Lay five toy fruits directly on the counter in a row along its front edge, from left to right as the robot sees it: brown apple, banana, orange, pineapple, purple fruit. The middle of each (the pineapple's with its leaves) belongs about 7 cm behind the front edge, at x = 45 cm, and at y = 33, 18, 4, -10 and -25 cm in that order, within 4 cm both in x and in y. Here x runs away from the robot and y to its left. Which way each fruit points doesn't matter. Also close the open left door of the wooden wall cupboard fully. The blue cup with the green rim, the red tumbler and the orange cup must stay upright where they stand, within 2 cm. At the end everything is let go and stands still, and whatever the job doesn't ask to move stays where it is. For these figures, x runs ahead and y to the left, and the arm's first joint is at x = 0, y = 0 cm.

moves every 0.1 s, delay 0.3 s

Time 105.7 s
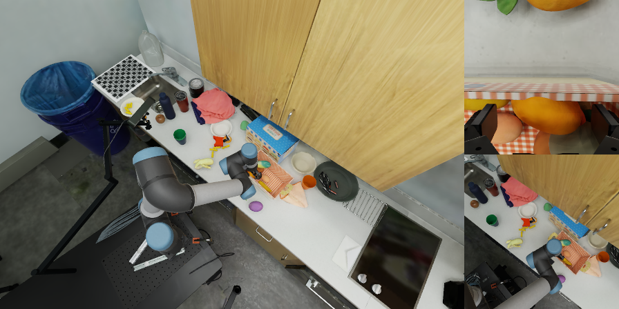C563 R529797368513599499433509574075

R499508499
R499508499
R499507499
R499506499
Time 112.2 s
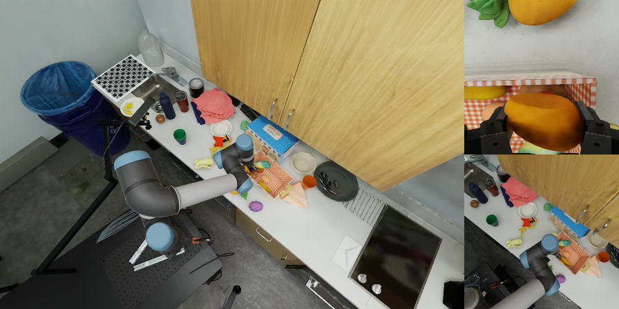C563 R520782370512599499438508578046

R417534492500517502490
R431528491500514501490
R450520493499510501490
R468513495499506501490
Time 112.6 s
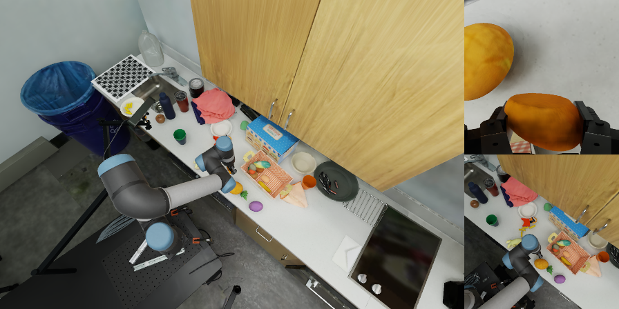C563 R498791372510599498450507587046

R482508496499503501490
R491505498
R495504498
R497503498
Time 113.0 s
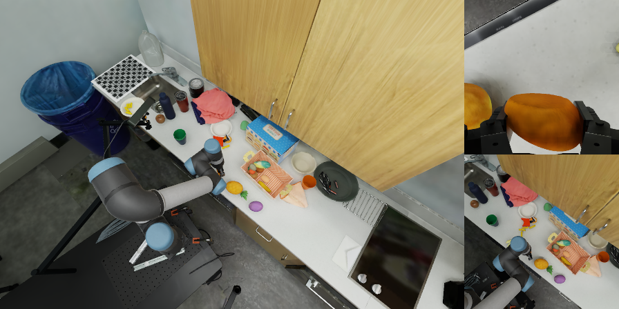C563 R483796371509600497460506591046

R497502498
R498502499
hold
hold
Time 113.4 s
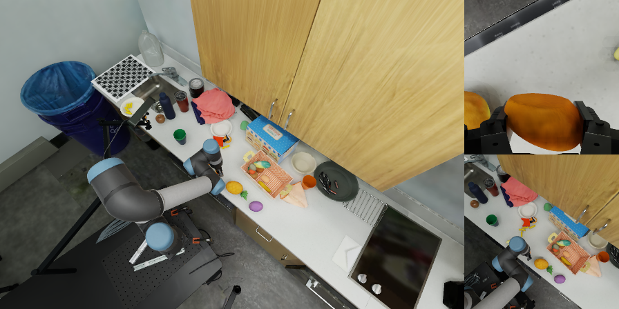C563 R481797371508600496461507592046

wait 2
R501505501
R501512501
R501517501
R501522500
R501522500
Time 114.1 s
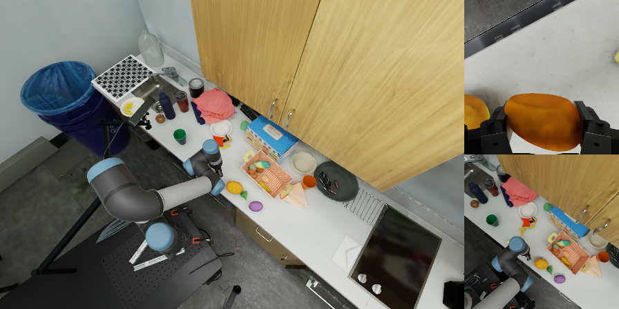C563 R480798371508600496461507592046

R500523500
R500524500501500500490
R500525500
R501526500
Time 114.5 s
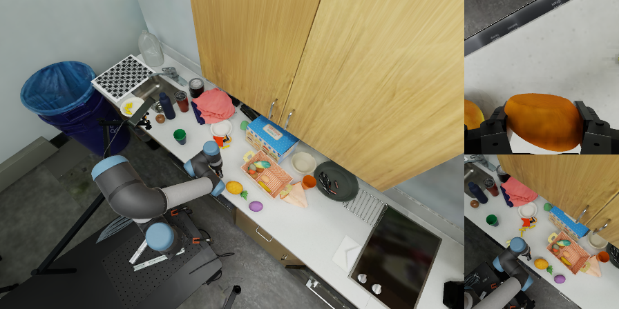C563 R480802371508600496461507592046

R501524499
R501521499
R501518499
R501514499
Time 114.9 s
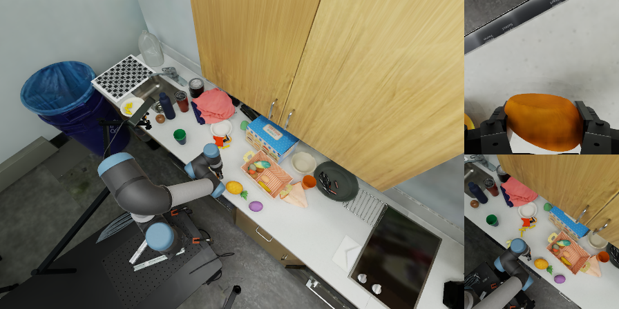C563 R480808371509600497461506592046

R501510499
R501507499500500500526
R501505499500500500526
R501504499500500500526
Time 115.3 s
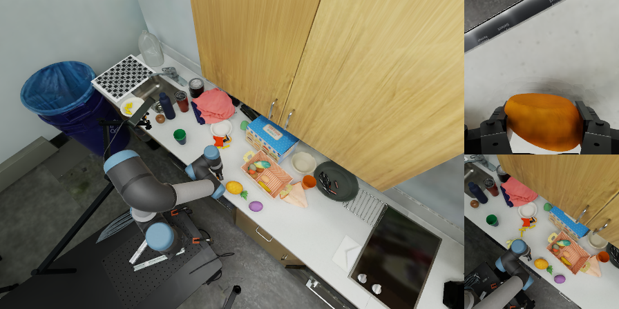C563 R480812371509600497461506592046

R501504499499500500526
R500501499499500500523
R500498499499500500508
R500491499
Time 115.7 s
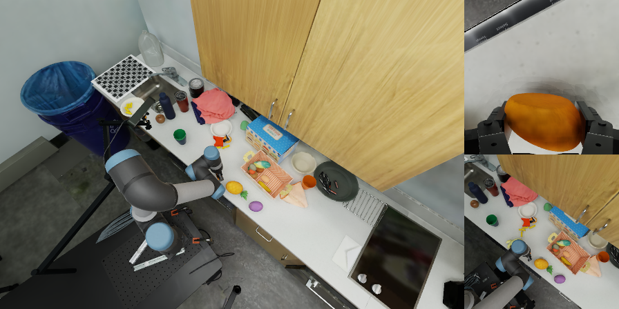C563 R480813371509600498461506592056

R499485500
R500480501
R500476502
R500478502
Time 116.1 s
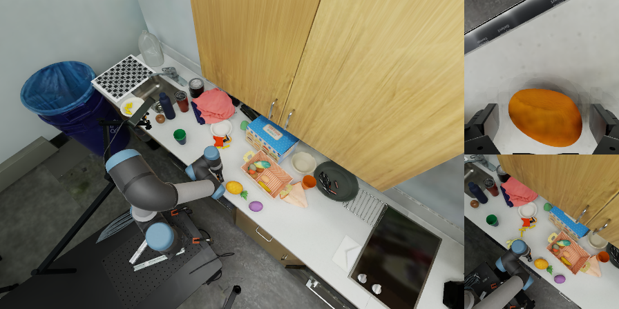C563 R480813371509600497461506592072

R500477502501500500513
R501476502501500500513
R501475502501500500513
R501473502500500499513
